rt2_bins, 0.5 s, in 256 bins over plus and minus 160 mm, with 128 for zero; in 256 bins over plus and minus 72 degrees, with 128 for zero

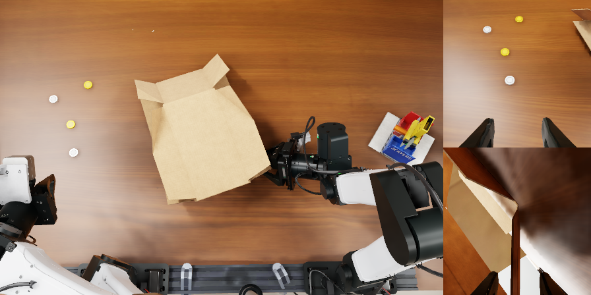R 261 -53 48, 21 89 -39, -62 -19 -76, 31. L 187 379 191, 76 1 -65, 1 -100 0, 36. Camera 29 37 896, 30 -1 -95, -1 -100 0

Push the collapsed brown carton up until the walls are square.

0 128 128 128 128 128 128 185 128 128 128 128 128 128 155
